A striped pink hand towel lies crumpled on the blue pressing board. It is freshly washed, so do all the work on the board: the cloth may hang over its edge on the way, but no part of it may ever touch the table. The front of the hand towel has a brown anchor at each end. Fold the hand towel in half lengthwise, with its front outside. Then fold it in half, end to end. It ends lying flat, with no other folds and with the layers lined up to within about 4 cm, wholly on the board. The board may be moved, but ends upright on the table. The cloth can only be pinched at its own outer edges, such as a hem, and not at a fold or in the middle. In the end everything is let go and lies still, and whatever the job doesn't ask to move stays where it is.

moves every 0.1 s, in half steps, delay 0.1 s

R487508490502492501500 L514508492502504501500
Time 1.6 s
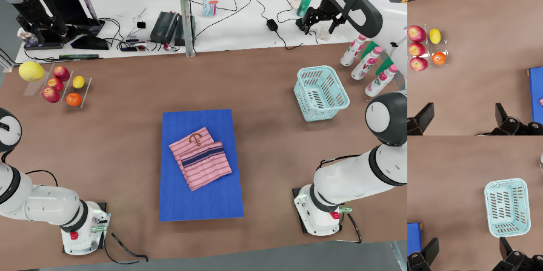C563 R605662444501600505600498501088e617615322 L356656431501600499600499491088e358617315

R475514483502486501500 L529516482503508499500
R456524468506478501494 L550526469507514500494
R448528461506470501494 L557532461507516500494
R432540450509462501490 L574544450509520501490
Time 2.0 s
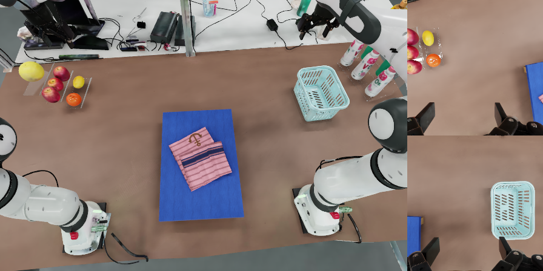C563 R599666440500600507599499515084e617614318 L363659426502600501599498483084e358615309

R423546445511458501495 L585552445512524500494
R411552438512452502489 L596558437513528501489
R412554433510448503494 L598560434514530499494
R411556435510448503487 L601562436513528498489
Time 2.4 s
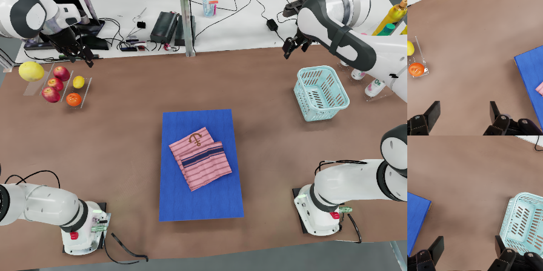C563 R579676426495599514586497551071e618614302 L384671413503600509592501462069e357614290

R410558437510450503492 L603564437513528498494
R411558435510450506487 L601564436511528497487
R409558434508450509494 L603564437512528495492
R412558436506450510489 L600566438511528493488
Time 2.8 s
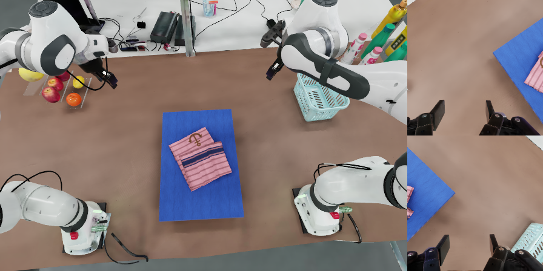C563 R560688412486598516561496579056e622615294 L406684400507598516582503443056e355615278

R411560438507450508494 L600568438511528493494
R411562438507450508489 L600568438511530493489
R411562438507448511494 L599568439511530493493
R413564439506450510491 L599570439511528493492
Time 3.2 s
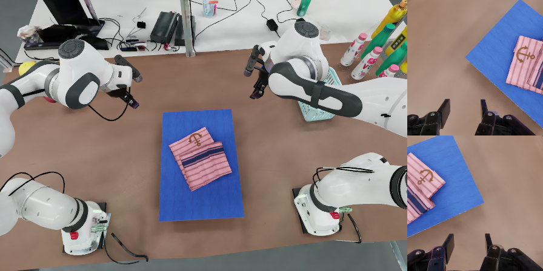C563 R543700401476596513531494595046e624615293 L425696388515597520570504428046e354616272

R412564440504452509500 L598572438510526494500
R409568441501456510500 L598574441508524493500
R411568442501460510500 L599576444507522492500
R416570445501458510500 L595578446507524492500
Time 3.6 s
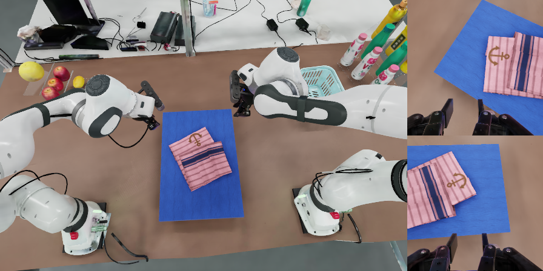C563 R523715386466594504493493600040e622614300 L448713374524594523553507415040e355615276

R417570443501454510500 L594578445507526492500
R427566454499464509500 L582572453505520491500
R437560461499478506500 L571566460504512493500
R451548472500486504500 L552554470504508498500
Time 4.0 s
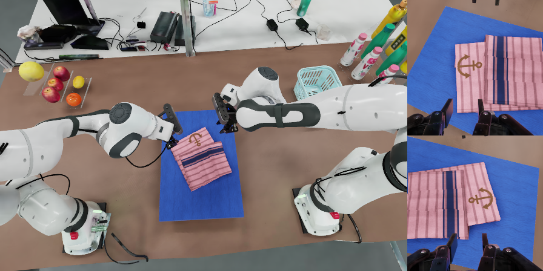C563 R510728376462592496470492595040e614614309 L464727364531592522541508409040e362614284

R461542475500490504500 L542548475503506499500
R476528486501494503500 L525532489
R481520489501496503500 L520522493
R489506496 L511508497
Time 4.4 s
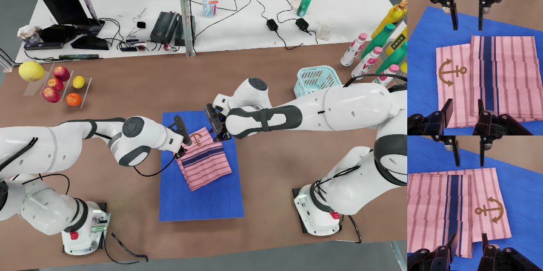C563 R502736371461592493463491592040e607614314 L472736359533592522538508408040e369614291

R496502500 L504502500
hold
hold
hold
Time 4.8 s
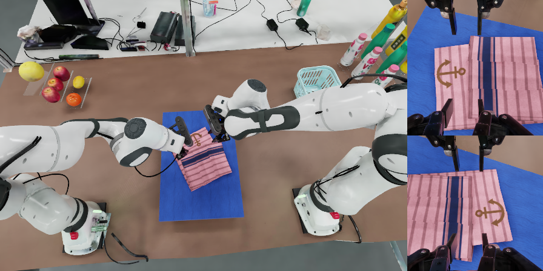C563 R502737371460591493463491592040e606615315 L472737359533592522538509408040e370614293

hold
R498512499 L500514500501502498500
R497526498 L500530500501504498500
R496542495500502500500 L499548502501504498500
R494548494499504502500 L501552503501504498500
R496542495 L503544502
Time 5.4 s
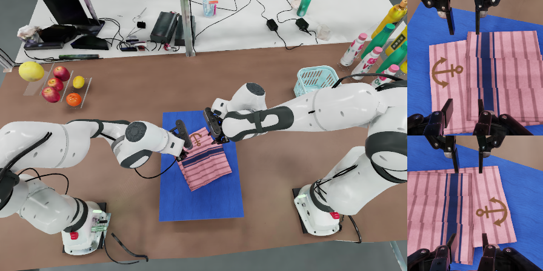C563 R501744370460591493464492593040e602616317 L472745359534591522535509407040e373615299

R498538496 L502538501
R497534498 L501534503
R497534498 L501534503
R497528501 L501528503
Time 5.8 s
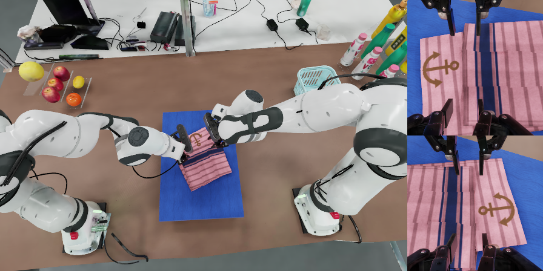C563 R501751370459591493464492593040e598617320 L472753359535591521535509407040e377617307

R497522501 L502520501
R498508499500500500461 L502508501501500498460
R498502499500500500461 L502502501501502498460
R498498499500500500464 L499500502500500500464
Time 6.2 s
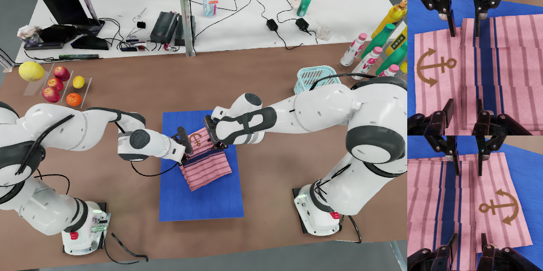C563 R501754370459591493465492593032e595618322 L472755359535591522534509407032e379618311

R500500500500500500473 L497500501500500500473
R501500498500500500482 L498500499500500500482
R501500498500500500489 L500500500500500500489
R501500498500500500489 L499498502500500500489
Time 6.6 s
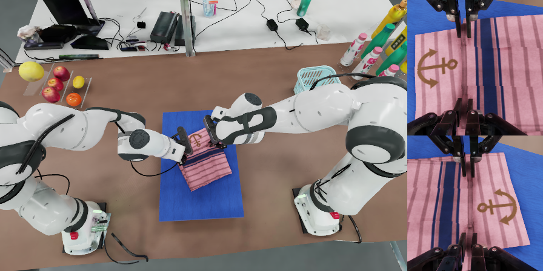C563 R501754370459591493464492593012e595618322 L472755359536591521534509406011e379619311

R500500500500502500489 L499498502500500500489
hold
hold
hold
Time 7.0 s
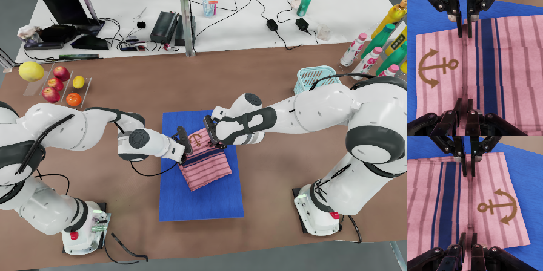C563 R501754370459591493465492593012e595618322 L472755359536591521534509406011e379618311

hold
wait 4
R499482497 L498482499
R499464495 L498464496
R499438490 L494438494
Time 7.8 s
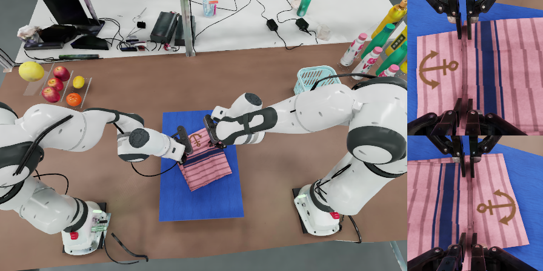C563 R500751370459591493466491593011e598617320 L472752360536591521534508407011e377617306

R501428489500502500490 L495424488499504502490
R501410489 L496400486e452484390
R500400484499502497490 L493380484499504502490e434488386
R498392483504508498490 L490374485502510501490
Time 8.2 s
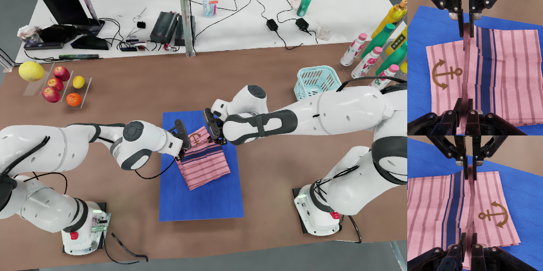C563 R500733367458591494467491594011e609614311 L471733357536591521532509406011e368615289

R496392484507512500490 L486392497505512503490
R494396483507514500490 L486398501506512501490
R494396483507512500490 L485390494508512502490
R492392486507512500490 L482388495506514501490
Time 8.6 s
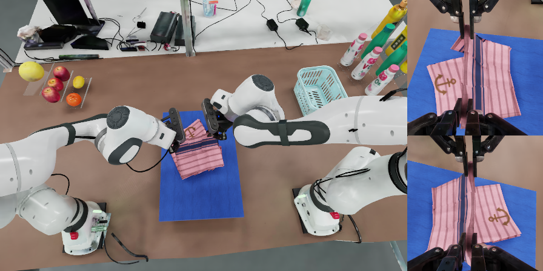C563 R498710364457590503476485596011e621614300 L468710356536590523524515404011e356616273

R491392483507514500490 L481392501505514503490
R492392486507514500490 L483392502506514501490
R489392487507514500490 L485390498508514502490
R491400488505514499490 L483398497506514501490
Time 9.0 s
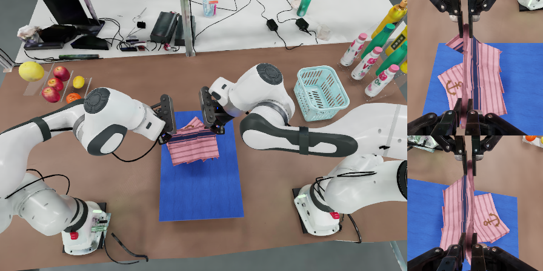C563 R496687360456589512486480597011e627616292 L465687355538589524513520403011e347618265

R491406488505514499490 L483408502505512503490
R493426492505510499490 L488426505504510500490
R495440493505508499490 L489438503504508500490
R497462498503506499490 L492460502
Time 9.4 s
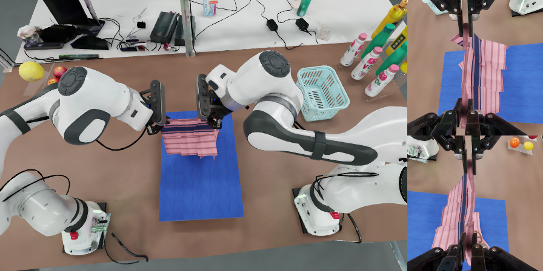C563 R494671357458589519493476597011e628617288 L462671355540589524506524403011e343620263

R498472499 L495472501
R501488503 L499488502
R502496504 L500496504
L500500504
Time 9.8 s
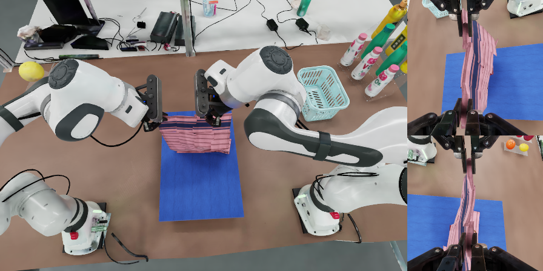C563 R494667357458588519494476597011e628617287 L462668355539589524505524403011e343620262

L500498504
L500498504
L500498504
hold
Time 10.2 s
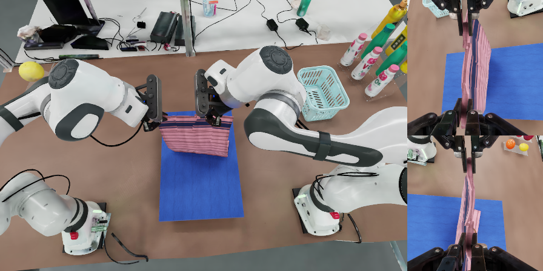C563 R494667357458589520494476597011e628617287 L461667356539589524505524403011e343620262

hold
hold
hold
hold
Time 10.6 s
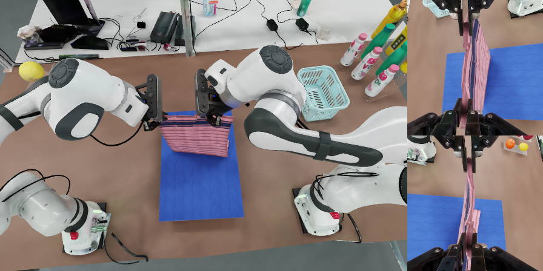C563 R494667357458589520494476597011e628617287 L462667356539589524505524403011e343620263

hold
hold
hold
hold
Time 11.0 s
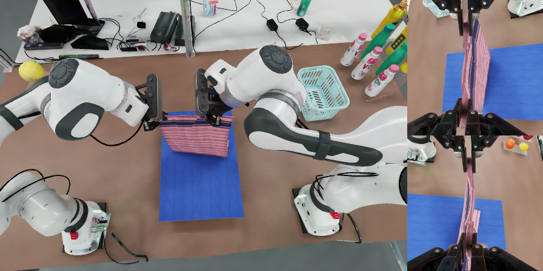C563 R494667357458589520494476597011e627617287 L462667356539589524505524403011e343620263

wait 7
R498494515503502499490 L498494515503502502490
R496488530507502500490 L498488531506502501490
R495480553511500501490 L497480554509500501490
R495478564512500500490 L495476564512500500490
R494470582513500501490 L495470580515500502490
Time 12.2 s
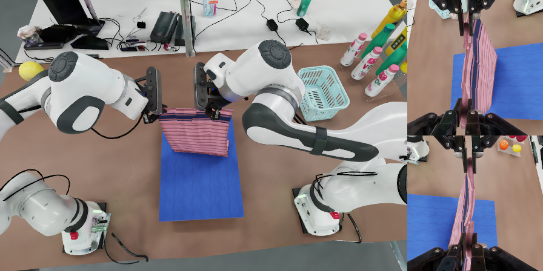C563 R493664366458587526495470595011e625616290 L461664365539587530505530405011e345618266

R491464592518500501490 L495466589518500501490
R493462597520500502490 L496462599518500501490
R493464597519500499490 L494462598518500501490
R493460597518500501490 L494460598518500501490
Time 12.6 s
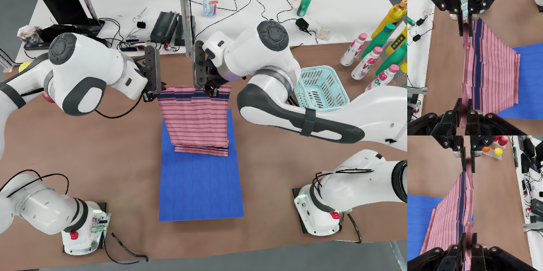C563 R492656386458583537496457590011e619615295 L460656385539583541504543410011e351616272

R491460601518500501490 L494462598518500501490
R492460599520498502490 L494462598520502502490
R491460596521500500490 L494460598520502502490
R494456591521500500490 L497456590521500500490
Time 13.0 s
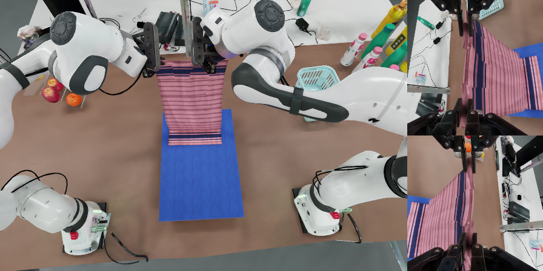C563 R491649404457578546496447585011e614614302 L459649403538577551504553416011e356614279

R493456584521500500490 L495456585520500502490
R494456566515500502490 L496458567515500502490
R496460555512500500490 L496460555511500501490
R495458541507498500490 L497458542507500500490
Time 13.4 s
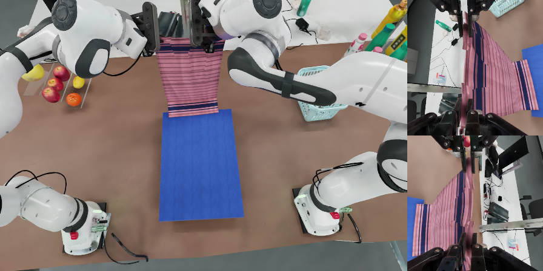C563 R490639422457570557496436577011e610614310 L458639421538570560503564423011e360613288

R497456537 L498456536
R498450527502500501490 L498450527
R498444520 L498444520502500501490
R498444508503500499490 L499444511
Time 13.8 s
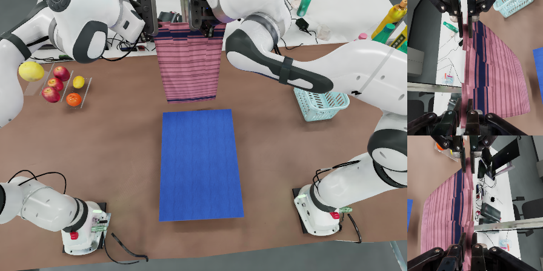C563 R489631428457569558497434575011e607615315 L458631426538569562504566425011e362613292

R499446509 L498450508
R499462506 L499462506
R499472506502498501490 L499472506502500501490
R499488502 L499490502
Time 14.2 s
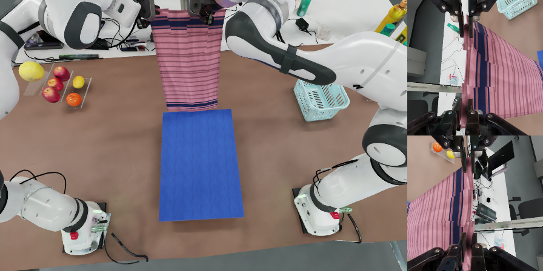C563 R489621429457568559497434575011e606615317 L458621428538568563504567425011e363614295

R498496499
hold
hold
hold
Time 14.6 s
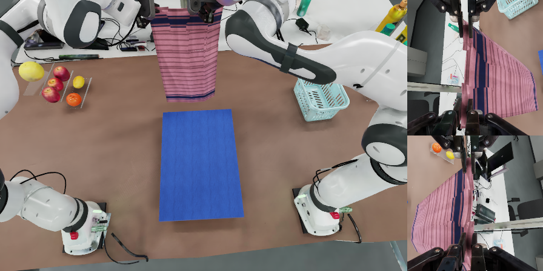C563 R489621430457568559496433574011e605615318 L458621428538568563503567426011e364614295

hold
hold
hold
hold
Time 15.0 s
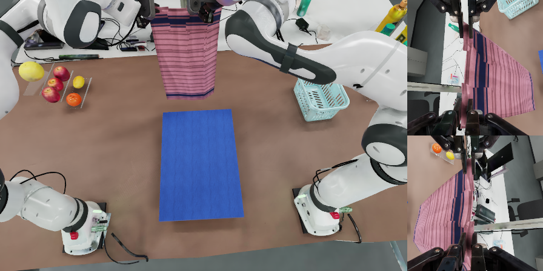C563 R489621430456568559496433574011e605615318 L458621428538568563504567426011e364614295

hold
hold
hold
hold
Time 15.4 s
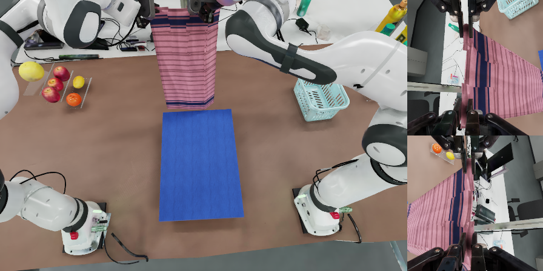C563 R489621429456568559496433574011e605615317 L458621428538568563504567426011e364614295

hold
hold
hold
hold
